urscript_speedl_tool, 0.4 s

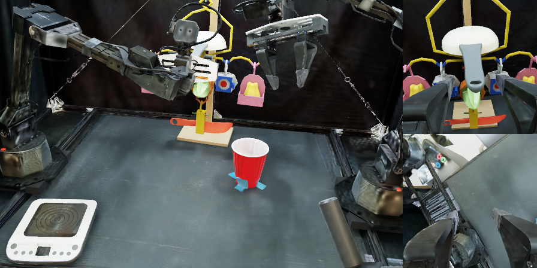R 170 244 663, 3 85 -52, -75 37 55, 43. L -5 289 938, 22 0 98, 98 2 -22, 51. Camera 618, 2 47 88, 100 -4 0

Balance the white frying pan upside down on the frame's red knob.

speedl(in_tool([0.000, 0.000, 0.000, 0.00, 0.00, 0.00]), a=5) # right
rq_move(81) # right
speedl(in_tool([-0.003, 0.006, -0.024, 0.00, 0.00, 0.00]), a=5) # left
rq_move(43) # left
